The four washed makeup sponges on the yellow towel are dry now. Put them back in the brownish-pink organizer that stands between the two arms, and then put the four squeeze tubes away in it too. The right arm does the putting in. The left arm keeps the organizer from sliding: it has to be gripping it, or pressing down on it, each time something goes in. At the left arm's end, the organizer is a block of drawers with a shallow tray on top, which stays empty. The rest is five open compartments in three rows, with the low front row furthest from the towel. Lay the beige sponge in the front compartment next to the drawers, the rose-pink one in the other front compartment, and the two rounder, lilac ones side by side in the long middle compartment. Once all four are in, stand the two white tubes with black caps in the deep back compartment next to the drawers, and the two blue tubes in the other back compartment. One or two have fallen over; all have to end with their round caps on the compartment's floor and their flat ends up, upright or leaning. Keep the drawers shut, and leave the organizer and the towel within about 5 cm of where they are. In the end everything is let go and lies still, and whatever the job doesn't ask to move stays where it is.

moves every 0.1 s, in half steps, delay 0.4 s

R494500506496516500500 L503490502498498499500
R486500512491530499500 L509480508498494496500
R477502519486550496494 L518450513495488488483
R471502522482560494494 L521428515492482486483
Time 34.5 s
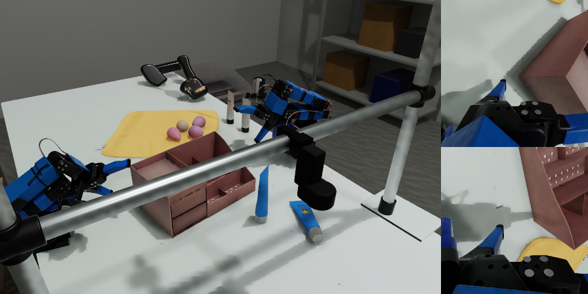C531 R520619459457589487581544539114 L438629413547579539413549505114

R469504526481564496491 L524414507491486483471
R467504529480564498494 L521408500490488482480
R464500530480564498491 L534422494489494484467
R463500532480564498493 L547436491486498485476
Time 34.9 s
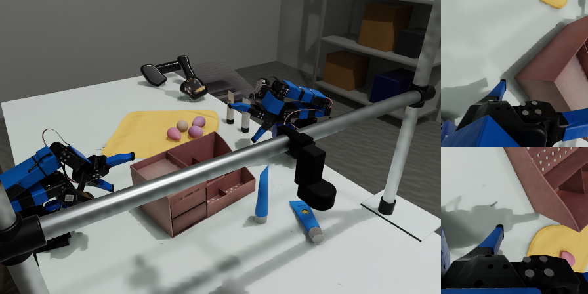C531 R517619461456589491589545511111 L439623414545581538413550498104

R459502534479562500488 L561464487483502485465
R455502536479564500491 L575482486485506486476
R450504542479564500484 L584500487484506488467
R443504545479562500488 L588508484485502486478
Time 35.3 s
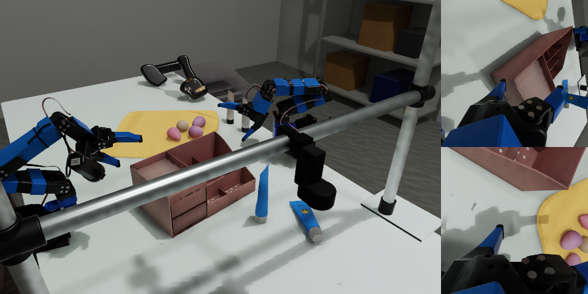C531 R510620467456590499583540461101 L446606414552578535420559488068

R442504547479562500483 L573518487487502490477
R442504547478562501488 L557520490491500492487
R446504545478562501487 L536528493493498491492
R450502542478562501492 L518538497497498494500
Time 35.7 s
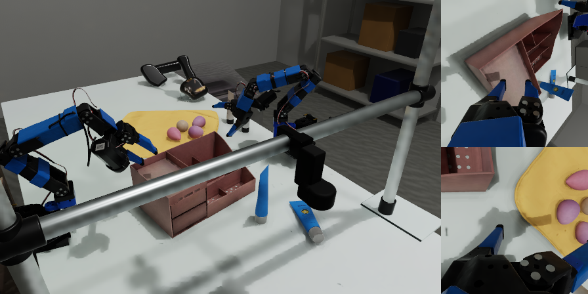C531 R501621475458591505554529421085 L461605411557579523423561483027

R454502538478562501493 L504536498
R461504535478562501500 L502526497
R466504531479558500500 L502510497
R469504528481552501500 L499506497
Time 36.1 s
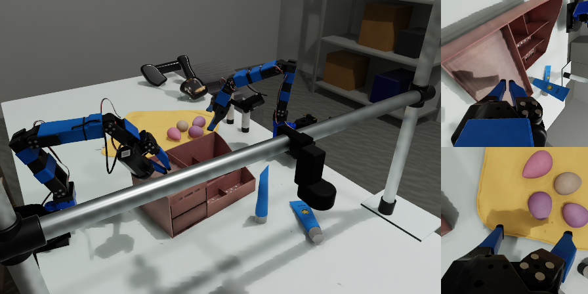C531 R489621484461591510509515402067 L472610410561577519426564480008

R477504519487538502500 L499506497
R486504512493524500500 L499506497
R493502508497510501500 L499506497
R497502505 L499506497
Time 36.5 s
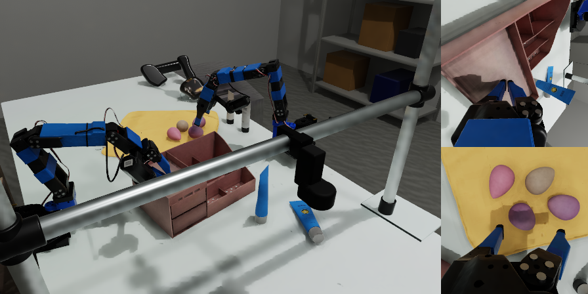C531 R481621490466593511464498407062 L472614410562576519427565480006

L499504497
L499504497
L499504497
L499504497
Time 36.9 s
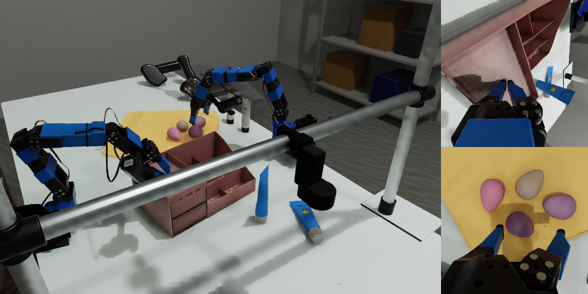C531 R479621492467594511450493414062 L472614410562576519427565480006

hold
hold
hold
hold
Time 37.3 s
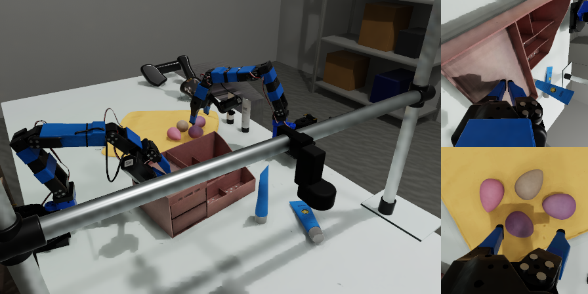C531 R479621493467594511450493414062 L472614410563575519427566479006

hold
L500504500
L500502500
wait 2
L499510502
L500510500
L496510500
L496510502
L496510502
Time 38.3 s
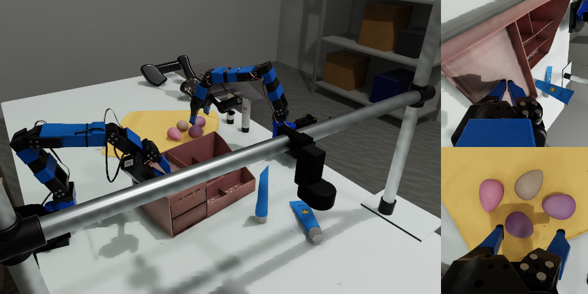C531 R479621493467594512450493414062 L473613410564575519428566480006

L496512500
L496512500
L495512501
L495512501
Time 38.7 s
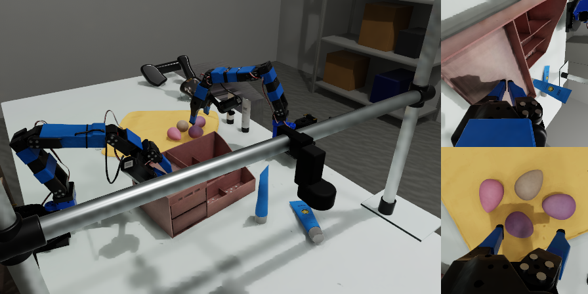C531 R479621493467594512450493414062 L473613410565573519430568480006

L496512500
L495514501499500506500
L495514501499500506500
L495514501499500506500
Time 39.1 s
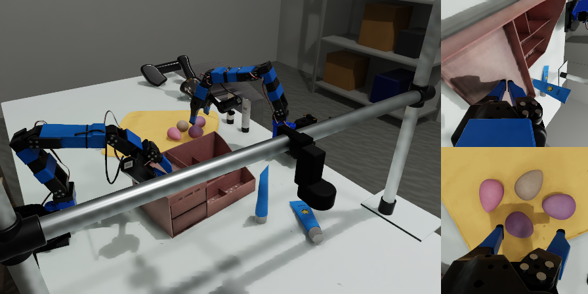C531 R479621493467594512450493414062 L473613410566573520430569480006

L496514500499500506500
R497516501 L496514500
R495530501 L496514500499500506500
R493546500 L495516501499500506500
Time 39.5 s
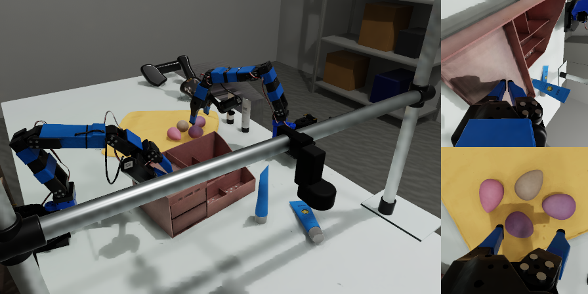C531 R479621493467594512450493414062 L473613410566572520430569481006

R490552501 L495516501499500506500
R495542501 L493516500498500508500
R497526501 L493516500498500508500
R497510501500500500460 L493518500498500508500
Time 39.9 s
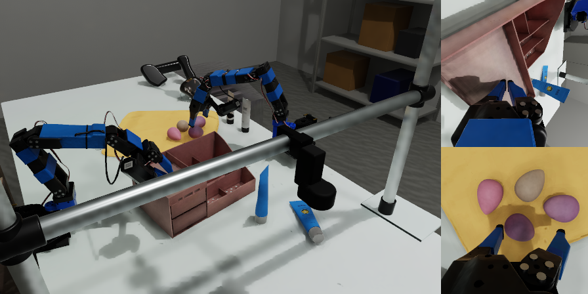C531 R478625493467594512450493414062 L474613410567572520431570481006

R498504499500500500460 L494518499498500508500
R498500499500500500462 L493518500498500508500
R498500499500500500478 L493518500498500508500
R497498501502500501478 L493518500498500508500
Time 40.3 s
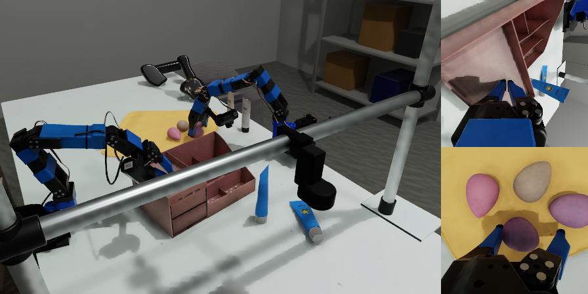C531 R477633493469594511449493414056 L474613410567571520431570481006

R498498499500500500478 L493518500498500508500
R500500500 L491520499497500510500
L492518498497500510500
L493518500498500508500
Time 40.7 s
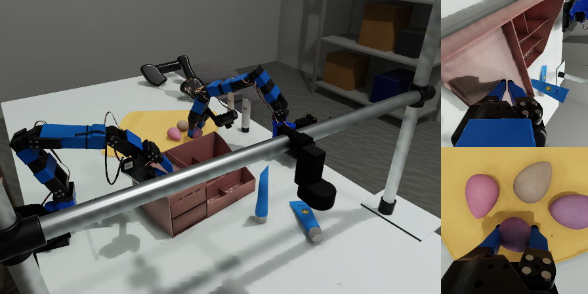C531 R477633493469594511449493414035 L474613410567571520432570481006

L493520500498500508500
L493518500498500508500
L491518499497500510500
L492518498497500510500
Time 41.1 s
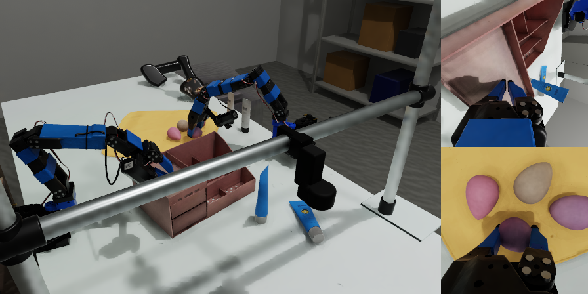C531 R477633493469594511450493414035 L474613410568571520432571481006

L493516500498500508500
R503482499 L491518499498500508500
R504466500 L493516500498500508500
R520446493 L491518499497500510500
R535434488501502505490 L491518499497500510500
R544438461498500503490 L493516500497500510500
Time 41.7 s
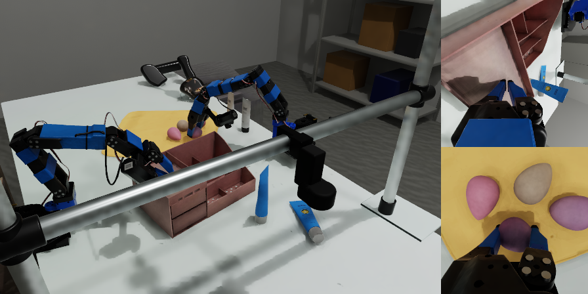C531 R477633493469594511450493414035 L474613410568570520432571481006

R543444435492498502490 L491516499497500510500
R530444406489494503490 L491516499498500508500
R520444391486490504490 L493516500498500508500
R509450382485488503490 L491516499497500510500
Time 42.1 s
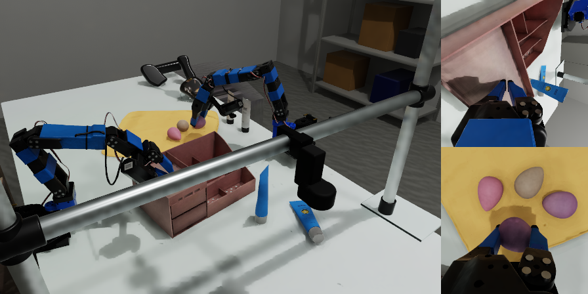C531 R481622492466593512449492414035 L474613410568570520432571481006

R502458378484488500490 L491516499497500510500
R497468375484488500490 L491516499497500510500
R497482375483490497490 L491516499497500510500
R499508379483494493490 L491516499497500510500
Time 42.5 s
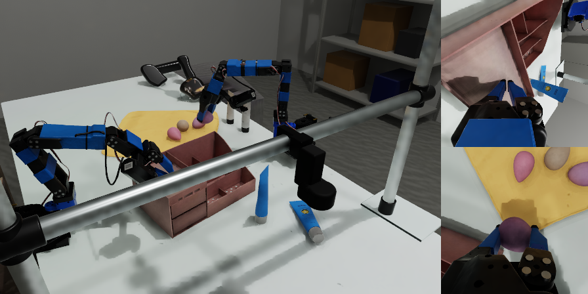C531 R487610473465593502451484414035 L474613410568570520432571481006

R500526382485498494490 L491516499497500510500
R500540398488500493490 L491514499497500510500
R501546412491502492490 L492514498497500510500
R501550436494502494490 L493514500498500508500
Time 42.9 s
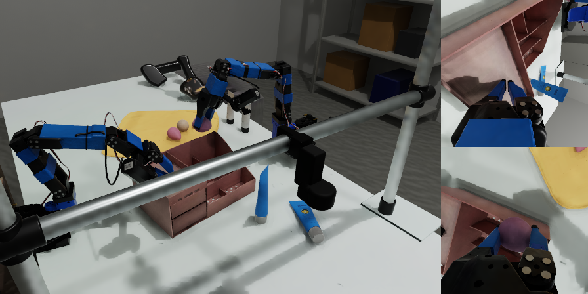C531 R486605447465593488456472415035 L474613410568570520432571481006

R501548454496502495490 L493514500498500508500
R502558478502502492490 L491514499497500510500
R502568492504500493490 L491516499497500510500
R504566498504500493490 L493516500498500508500
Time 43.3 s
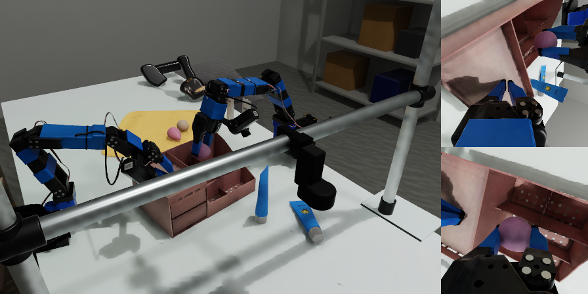C531 R486613428472594481453469418035 L474613410568570520432571481006

R506564501506500490490 L493514500498500508500
R506548501505500491490 L491516499497500510500
R504532500 L491516499497500510500
R501512498 L491516499497500510500
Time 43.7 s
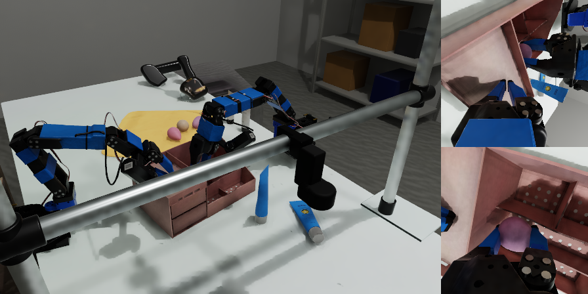C531 R485624423473594481451470418035 L474613410568570520432571481006

R503506499 L491516499497500510500
L491516499497500510500
L491516499497500510500
L491516499497500510500
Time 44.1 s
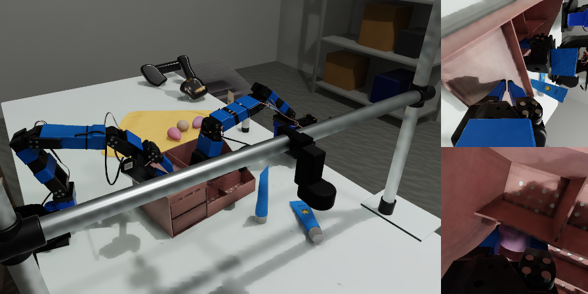C531 R486633423477596484450474417035 L474613410568570520432571481006

L493516500498500508500
L494516499498500508500
L492516498497500510500
L491516499497500510500
L491516499497500510500
R499500497501500498514 L493516500498500508500
R498498496501500498513 L493516500497500510500
